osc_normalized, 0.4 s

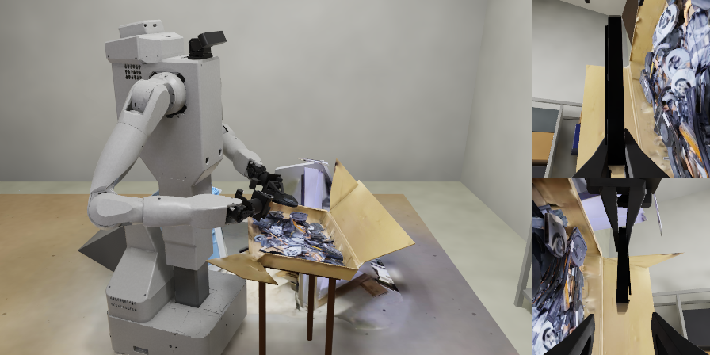R 398 -58 194, 25 95 -18, 29 10 95, 44. L 403 71 177, 76 -63 -17, -30 -10 -95, 9. Camera 961 -1655 914, -32 88 -34, 94 34 0

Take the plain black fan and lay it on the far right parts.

[0.025, 0.134, -0.027, 0.002, 0.003, 0.006, 0.01, 0.000, 0.000, 0.000, 0.000, 0.000, 0.000, 1.00]
